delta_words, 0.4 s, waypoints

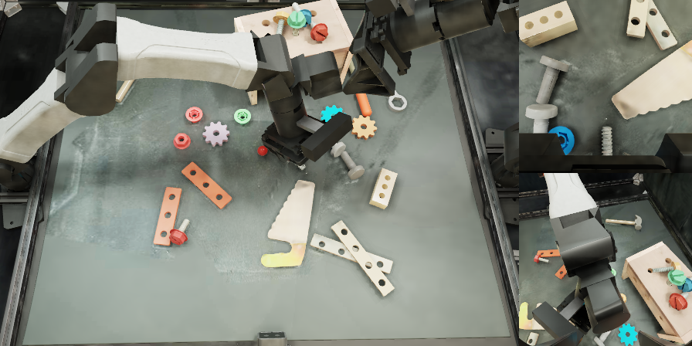R 153 519 396, -74 66 16, 20 -1 98, 74. L 73 742 361, 31 88 -35, -72 -2 -69, 36. Camera 758, 2 92 40, 100 -2 0

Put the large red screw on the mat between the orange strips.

R right 0 tipaway 0 L left 1 up 2 away 1 tipaway 0 close 36
